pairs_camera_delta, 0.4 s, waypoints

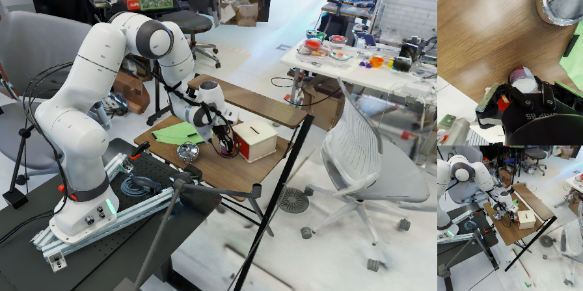R 32 6 1477, 20 68 70, -46 -57 68, 65. Camera 975, 0 -77 -64

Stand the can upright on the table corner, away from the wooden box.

position x=-20 y=-17 z=-35 rotation rx=-0.1 ry=-0.3 rz=-0.1 grip=-40
